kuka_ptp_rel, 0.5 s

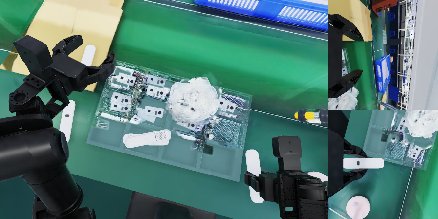R joints 62 -123 -38 -148 -143 9 -59, 253 -167 63, 17 4 -99, 26 -97 1, 36. L joints 0 10 30 -147 -2 70 -45, 469 343 233, 93 -23 -28, -23 -97 2, 94. Camera 210 111 692, 27 6 -96, 25 -97 1

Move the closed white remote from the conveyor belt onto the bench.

R: PTP_REL {A1 3.26, A2 -13.97, A3 -5.73, A4 1.03, A5 3.12, A6 5.42, A7 3.96}
R: GRIP(25.3)
